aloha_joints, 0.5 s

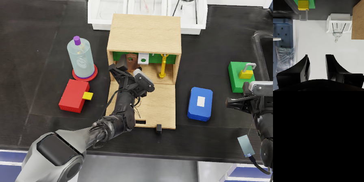R joints 0 90 -46 1 -22 -1, 461 -306 221, 96 -1 -27, 1 100 -2, 26. L joints -34 144 -97 -42 -50 80, 600 42 125, 100 -5 -2, 5 64 77, 63. Camera 17 -17 816, 56 4 -82, 7 -100 0
[-0.595, 2.508, -1.693, -0.740, -0.868, 1.394, 0.71, 0.001, 1.574, -0.800, 0.014, -0.378, -0.014, 0.29]

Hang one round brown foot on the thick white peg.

[-0.587, 2.531, -1.744, -0.758, -0.844, 1.416, 0.24, 0.001, 1.574, -0.800, 0.014, -0.378, -0.014, 0.30]
